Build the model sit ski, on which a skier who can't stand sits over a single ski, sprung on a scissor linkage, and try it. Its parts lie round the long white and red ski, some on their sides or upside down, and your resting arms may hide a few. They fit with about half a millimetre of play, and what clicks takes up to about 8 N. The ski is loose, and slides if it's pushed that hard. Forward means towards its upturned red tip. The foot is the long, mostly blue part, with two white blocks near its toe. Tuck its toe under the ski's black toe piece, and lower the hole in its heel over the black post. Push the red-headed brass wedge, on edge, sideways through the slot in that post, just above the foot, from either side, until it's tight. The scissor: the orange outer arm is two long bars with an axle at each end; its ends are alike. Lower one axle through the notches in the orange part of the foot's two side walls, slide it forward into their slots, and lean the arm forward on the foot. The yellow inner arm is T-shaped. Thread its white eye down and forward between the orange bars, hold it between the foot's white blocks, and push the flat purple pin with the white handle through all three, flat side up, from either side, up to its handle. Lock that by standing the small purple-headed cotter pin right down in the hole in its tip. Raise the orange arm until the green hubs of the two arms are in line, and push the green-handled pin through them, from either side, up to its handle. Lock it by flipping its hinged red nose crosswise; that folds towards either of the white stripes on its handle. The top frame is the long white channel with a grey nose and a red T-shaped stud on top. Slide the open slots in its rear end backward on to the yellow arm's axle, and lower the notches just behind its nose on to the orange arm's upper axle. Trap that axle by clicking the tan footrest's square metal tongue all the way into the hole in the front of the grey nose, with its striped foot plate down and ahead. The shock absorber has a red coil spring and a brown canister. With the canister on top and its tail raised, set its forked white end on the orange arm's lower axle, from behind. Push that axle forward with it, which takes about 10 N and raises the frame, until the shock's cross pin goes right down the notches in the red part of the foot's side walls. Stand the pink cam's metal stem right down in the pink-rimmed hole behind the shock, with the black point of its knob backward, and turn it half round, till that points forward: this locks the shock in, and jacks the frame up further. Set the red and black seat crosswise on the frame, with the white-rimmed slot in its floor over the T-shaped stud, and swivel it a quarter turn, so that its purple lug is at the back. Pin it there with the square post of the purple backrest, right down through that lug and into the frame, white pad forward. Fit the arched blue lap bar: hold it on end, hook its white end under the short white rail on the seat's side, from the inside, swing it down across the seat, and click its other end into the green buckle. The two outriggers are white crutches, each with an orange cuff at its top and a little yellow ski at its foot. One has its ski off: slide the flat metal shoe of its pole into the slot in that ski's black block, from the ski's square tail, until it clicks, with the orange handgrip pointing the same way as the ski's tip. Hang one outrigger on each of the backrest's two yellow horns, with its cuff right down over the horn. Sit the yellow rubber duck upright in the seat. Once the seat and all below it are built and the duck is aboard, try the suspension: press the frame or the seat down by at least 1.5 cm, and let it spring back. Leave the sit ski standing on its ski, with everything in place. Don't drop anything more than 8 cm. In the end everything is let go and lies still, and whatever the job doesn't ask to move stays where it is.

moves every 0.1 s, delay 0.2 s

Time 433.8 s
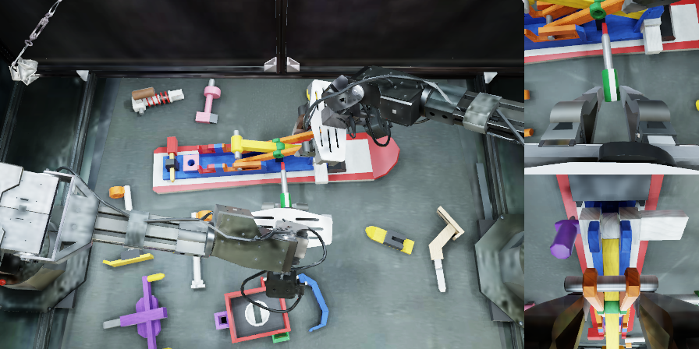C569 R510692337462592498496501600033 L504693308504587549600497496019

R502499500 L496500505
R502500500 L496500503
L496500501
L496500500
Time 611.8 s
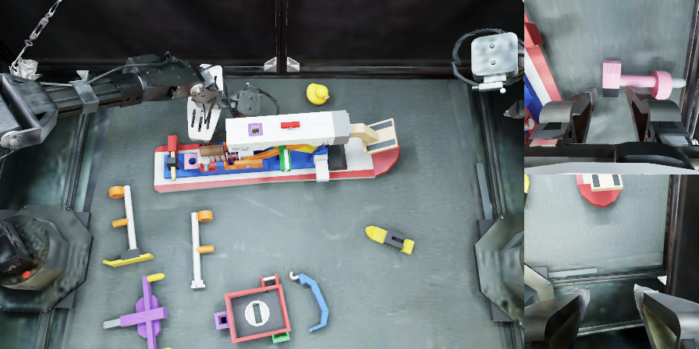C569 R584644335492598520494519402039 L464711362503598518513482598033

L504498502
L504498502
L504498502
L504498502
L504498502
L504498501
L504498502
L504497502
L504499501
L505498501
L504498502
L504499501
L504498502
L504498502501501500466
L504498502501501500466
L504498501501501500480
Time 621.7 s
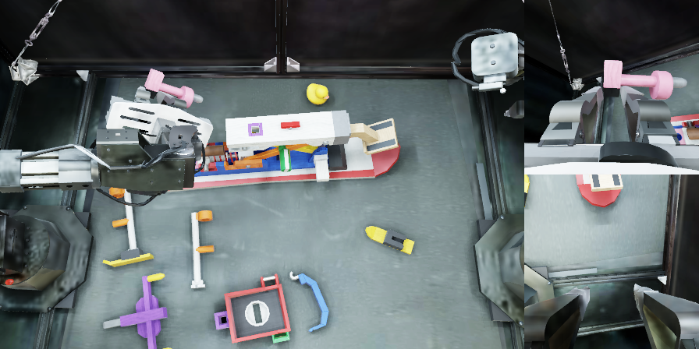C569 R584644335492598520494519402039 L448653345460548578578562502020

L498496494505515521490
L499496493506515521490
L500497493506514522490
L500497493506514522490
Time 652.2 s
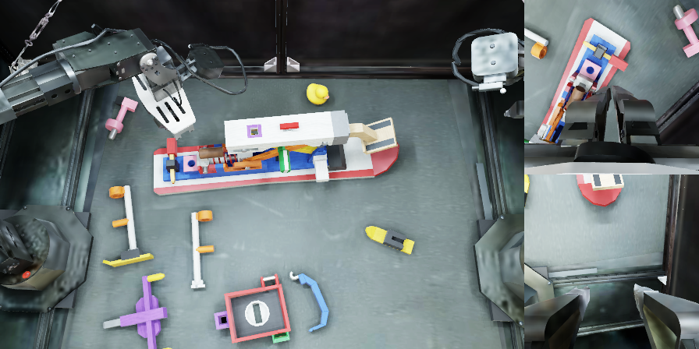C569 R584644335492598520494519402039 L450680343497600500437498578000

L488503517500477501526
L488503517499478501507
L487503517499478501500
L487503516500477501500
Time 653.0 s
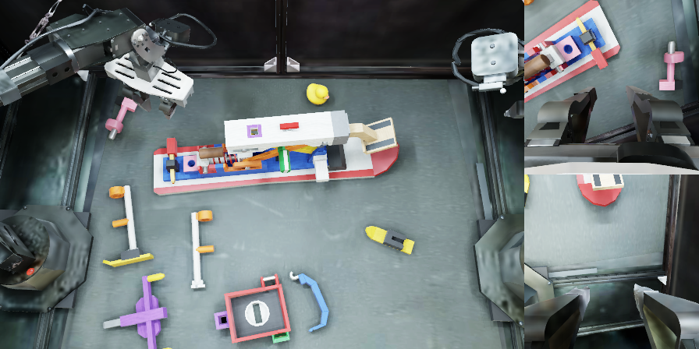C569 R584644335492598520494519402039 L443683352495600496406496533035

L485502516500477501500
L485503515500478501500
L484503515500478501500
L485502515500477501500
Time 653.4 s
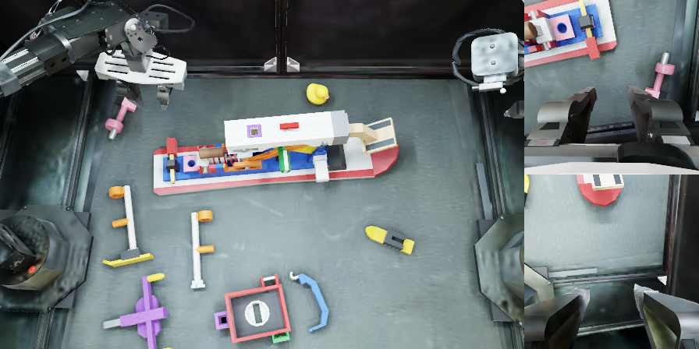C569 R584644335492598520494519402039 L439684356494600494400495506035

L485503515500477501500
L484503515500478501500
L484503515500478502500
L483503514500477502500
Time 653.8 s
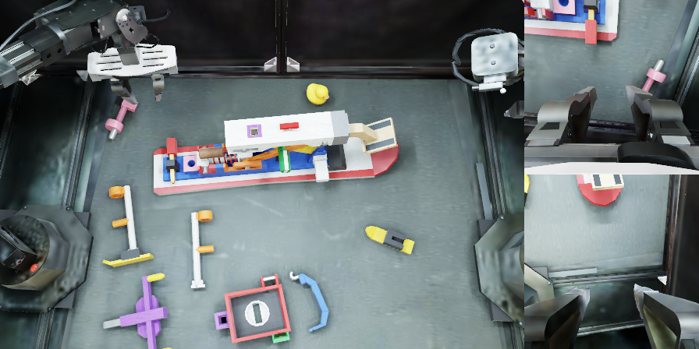C569 R584644335492598520494519402039 L435686361495600492402493479035

L483503513500478502500
L482503513500478502500
L482503514500477502500
L482503514500477502500
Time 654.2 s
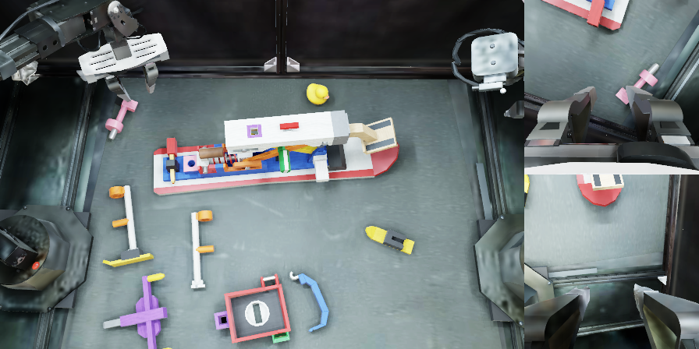C569 R584644335492598520494519402039 L431687365494599490412491453035

L481503513500477502500
L481503512500478502500
L481503512500478502500
L481503512500477502500
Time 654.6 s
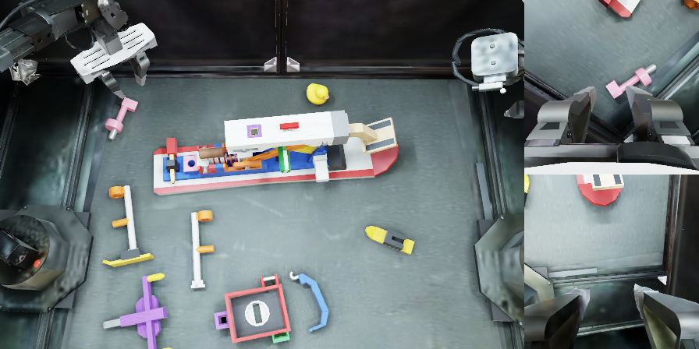C569 R584644335492598520494519402039 L426689369495599489429488431035

L481503511500477502500
L480503512500478502500
L479505511500477502500
L479507511499477503500
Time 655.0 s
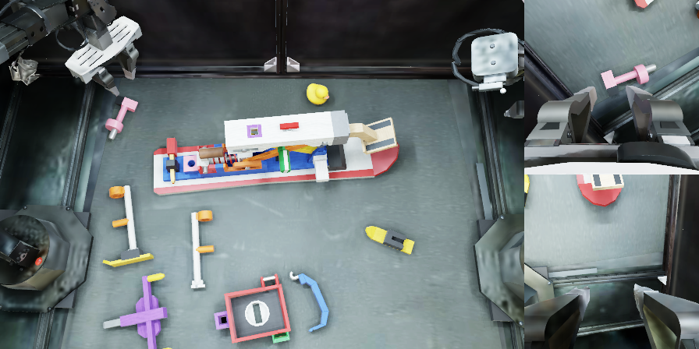C569 R584644335492598520494519402039 L421690372495599487450486414035

L482510508500482502500
L481512507500488502500
L481513505500491502500
L483512502500493502500
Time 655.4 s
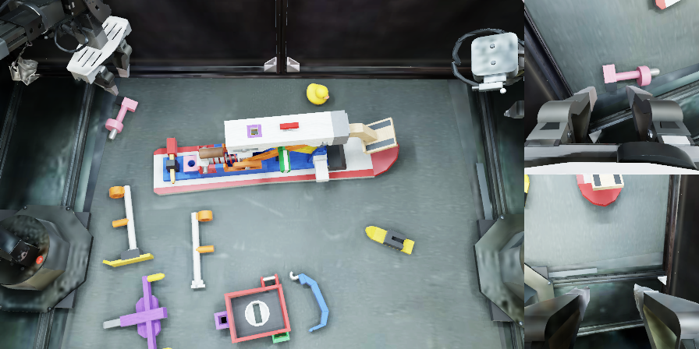C569 R584644335492598520494519402039 L419694374497599486468486406035

L486511499499495502500
L485512497498496502500
L486512497498497501500
L486514496498497501500
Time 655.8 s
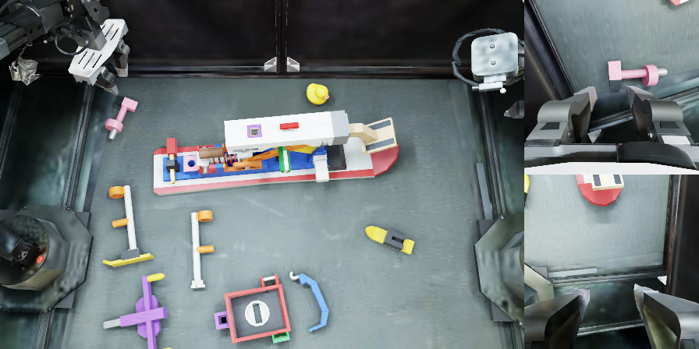C569 R584644335492598520495519402039 L418696376497599487472487405035

L486514495498497501500
L491508496
L494505496
L494503496
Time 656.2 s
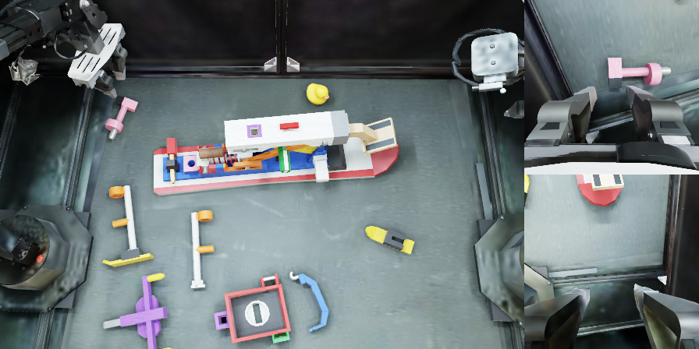C569 R584644335492598520495519402039 L416699375497599487474486404035

L494503496
L494502496
L494502496
L494503496
L494503496
L494502497
L494502497
L495501498
L495501498
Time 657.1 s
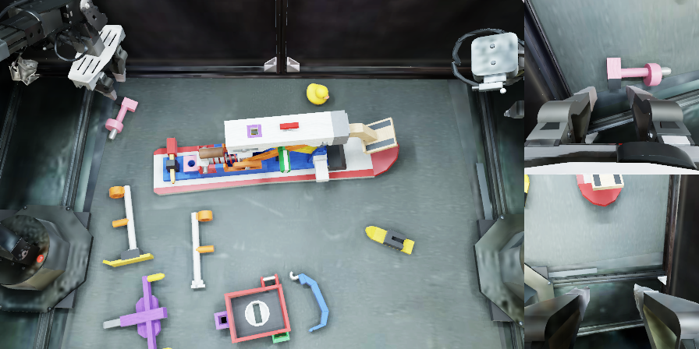C569 R584644335492598520495519402039 L415700375497599486474486404035

L495501498
L495501497
L495501497
L495501498
L495501498
L495500498
L495501498
L495501498
L497501498
L498500499
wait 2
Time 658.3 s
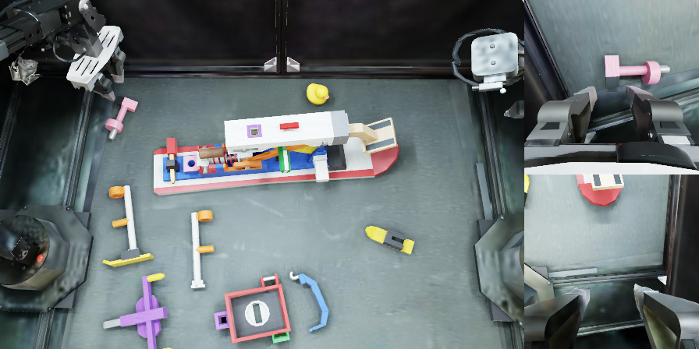C569 R584644335492598520495519402039 L414700375496599486475485404035

L499501498504500498500
L499501497509501496500
L499500498512501494500
L499498499514501493500
L500504500509500495500
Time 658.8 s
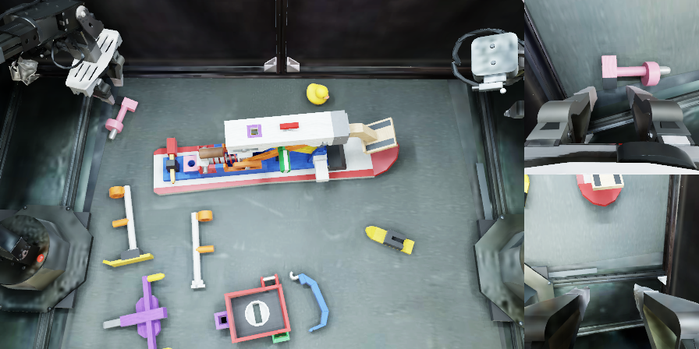C569 R584644335492598520495519402039 L414702373499600492474492404035

L500508501505500497500
L501507501
L502507501
L502508501
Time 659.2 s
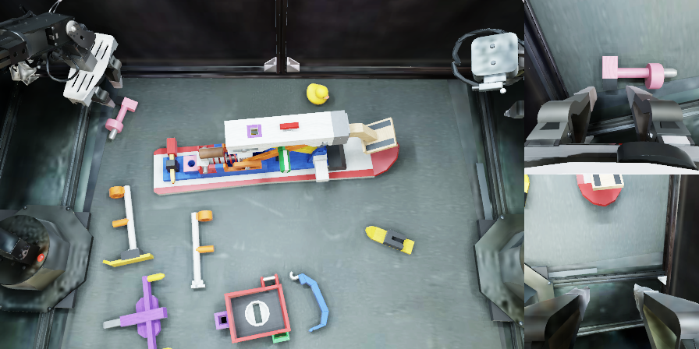C569 R584644335492598520495519402039 L413703373504600500474501404035

L501510499
L501510499
L501510500
L501510500
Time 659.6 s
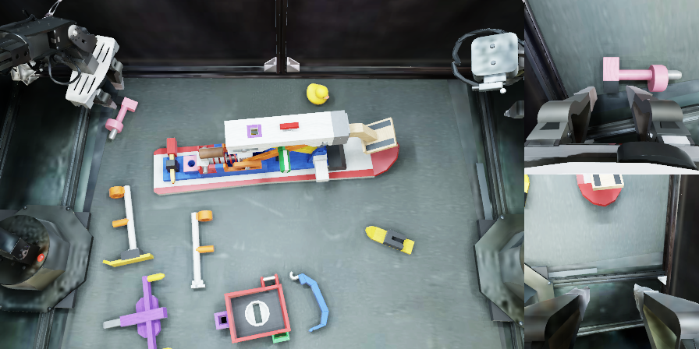C569 R584644335492598520495519402039 L413706373504600501474502404035

L501507500
L501505499
L501503499
L501503499
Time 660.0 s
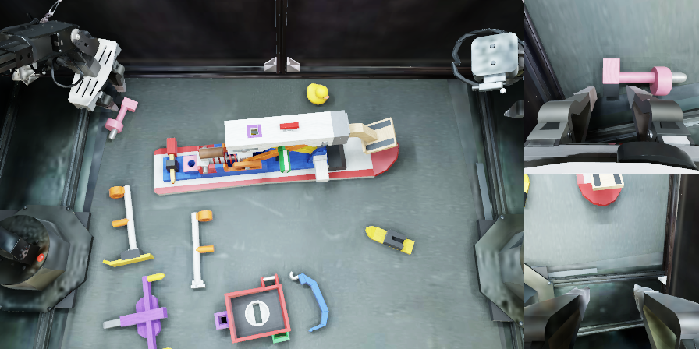C569 R584644335492598520495519402039 L413708373504600501474502403035

L501502499
L501502500
L501502500
L501502500
L501502500
L501502500
L501502500
L501502500
L501502499
L501502500
L501502500500500500464
L501502500500500500464
L501501500500500500478
L501502500500500500481
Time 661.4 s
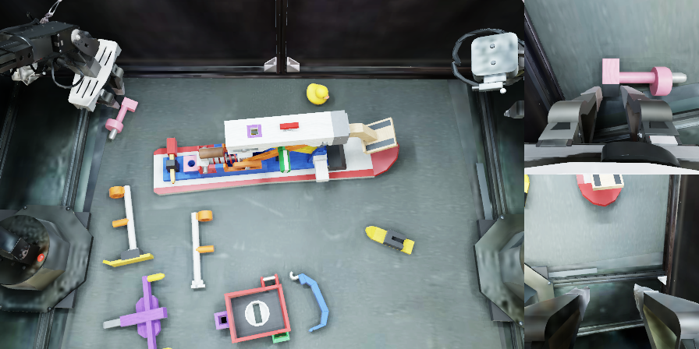C569 R584644335492598520495519402039 L413708373504600501474502404019

L501502500500500500481
L501502499500501500481
L501502499
L501502499
L501502500
L501502499
L501502499
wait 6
L501501500
hold
hold
L501502499
L501502499
L501501500
hold
hold
L501492500
L501483500
L502467500
L504454503
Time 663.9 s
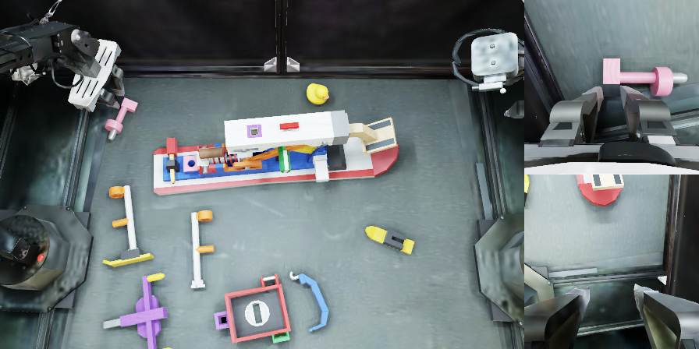C569 R584644335492598520495519402039 L413708372503600499474500404019

L509441497505501497490
L513434489507502495490
L518432481509503493490
L521435474509504492490
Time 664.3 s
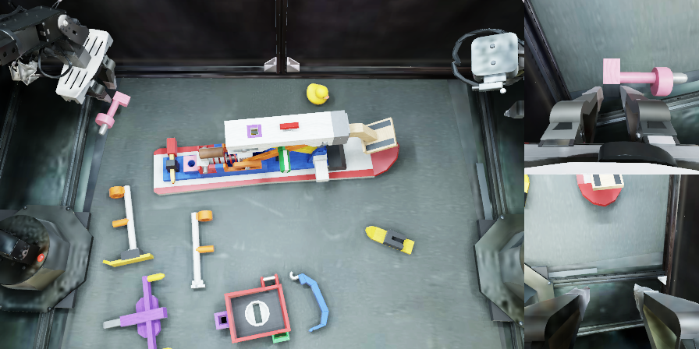C569 R584644335492598520495519402039 L414692369505600501473502404019

L529452475509506490490
L534469477509507489490
L535479482508508489490
L538484485508508488490
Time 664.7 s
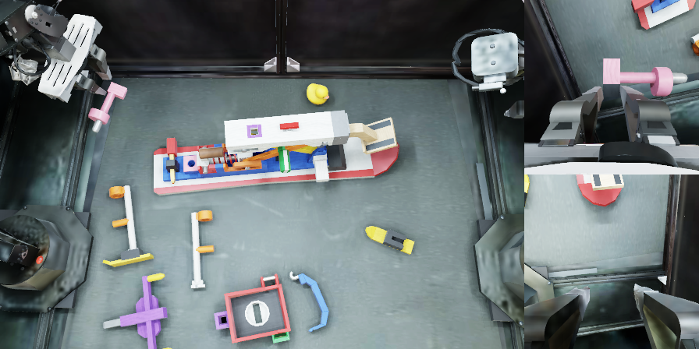C569 R584644335492598520495519402039 L422675361516598510468515407019

L541486486509509487490
L538489488508508489490
L538489487508508488490
L540490486508508487490
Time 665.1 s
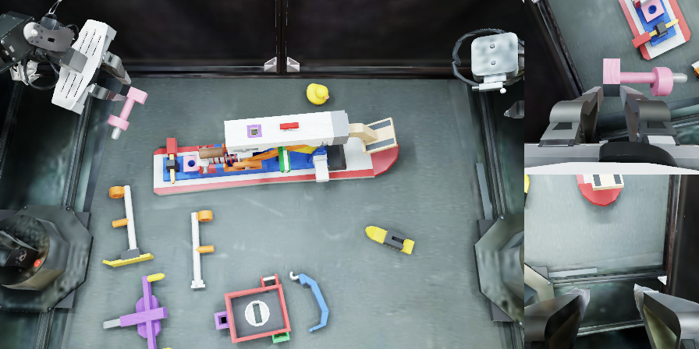C569 R584644335492598520495519402039 L434671356530594517462529412019

L539489486508508487490
L539489485508507487490
L540487484508507486490
L537488485507506488490
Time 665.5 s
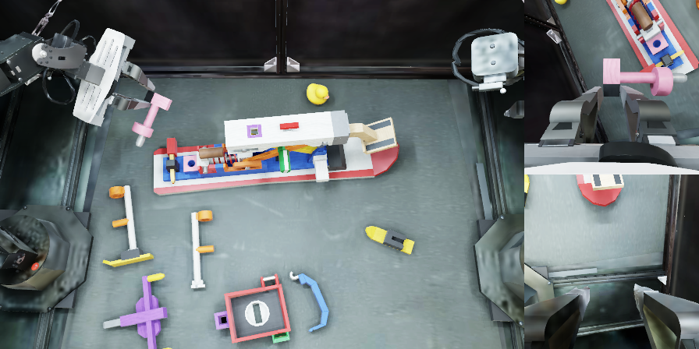C569 R584644335492598520495519402039 L447669352545586522460542419019

L536488483507505487490
L537488481508505486490
L535487481507505486490
L534487479507504486490
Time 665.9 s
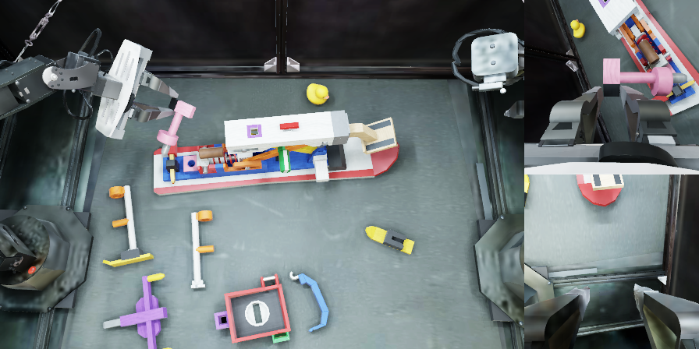C569 R584644335492598520495519402039 L459666346559577526462554425019

L534486477508502484490
L531487478508502486490
L529487475509501484490
L527487472509499482490
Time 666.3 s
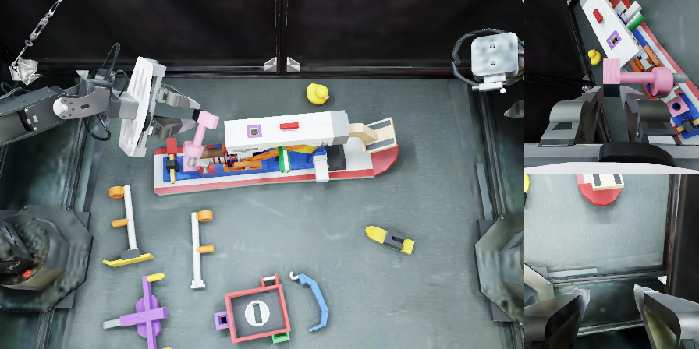C569 R584644335492598520495519402039 L470662338572563529470566432019

L520489479507498486490
L512493478507495488490
L506494482508493488490
L504496483507493492490
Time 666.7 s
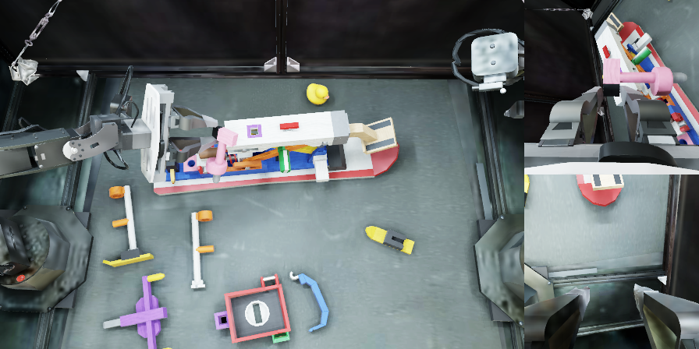C569 R584644335492598520495519402039 L476660330580547536484576438019

L493501485507490494490
L482505488509486494490
L472509490512484496490
L466510491513484500490
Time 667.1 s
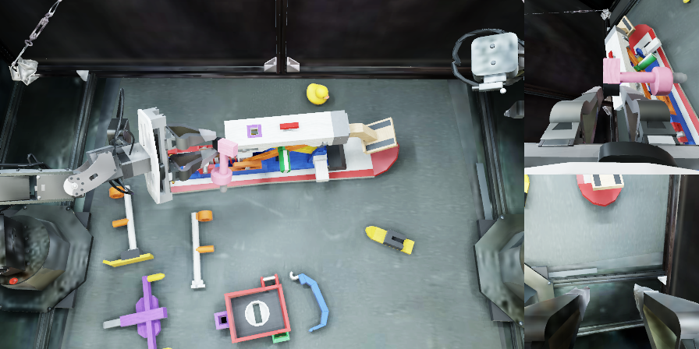C569 R584644335492598520495519402039 L474661325579535550498583445019

L472507497510488501490
L471507501510488503490
L466508505511487505490
L474506502509490504490
